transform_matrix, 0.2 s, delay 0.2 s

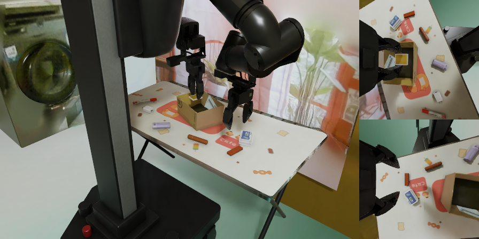R 194 -298 117, 0 0 -100, 98 -20 0, 83. L 276 -29 143, 5 -2 -100, 37 93 0, 43. Camera -644 -723 672, 66 57 -50, 65 -76 0
right matrix: 0.198 0.980 -0.004 0.194 0.980 -0.198 0.000 -0.298 0.000 -0.004 -1.000 0.117; gripper: 0.083
left matrix: -0.927 0.372 0.052 0.276 0.372 0.928 -0.017 -0.029 -0.054 0.003 -0.999 0.143; gripper: 0.043

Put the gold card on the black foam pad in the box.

right matrix: 0.199 0.980 -0.004 0.194 0.980 -0.199 0.000 -0.298 -0.001 -0.004 -1.000 0.117; gripper: 0.082
left matrix: -0.925 0.377 0.052 0.274 0.377 0.926 -0.023 -0.040 -0.057 -0.002 -0.998 0.131; gripper: 0.032
